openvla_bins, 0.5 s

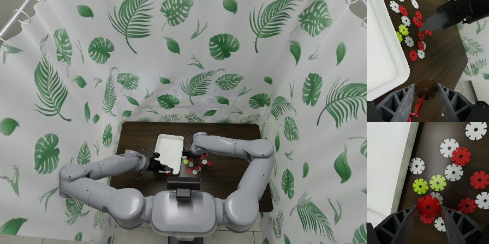R 48 229 1317, -17 49 86, 98 -3 22, 31. L -76 284 1238, 81 32 48, 52 -5 -85, 31. Camera 1320, -1 -52 -85

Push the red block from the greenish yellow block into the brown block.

104 156 85 134 88 131 80 128 128 128 128 128 128 79
